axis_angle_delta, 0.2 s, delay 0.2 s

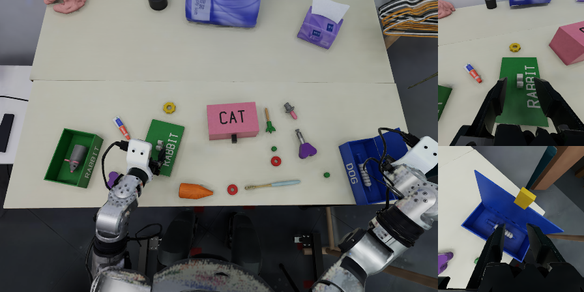R 336 -396 125, 37 -50 -78, -60 -77 20, 35. L 287 218 62, 83 -4 -56, -5 -100 0, 45. Camera 146 34 691, 27 2 -96, 19 -98 3

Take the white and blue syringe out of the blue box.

right position: -1.0 0.8 -1.5; rotation: 0.07 0.46 0.89 18.5; gripper: 3.1
left position: 0.0 0.0 0.0; rotation: -0.66 -0.50 -0.56 0.1; gripper: 4.5
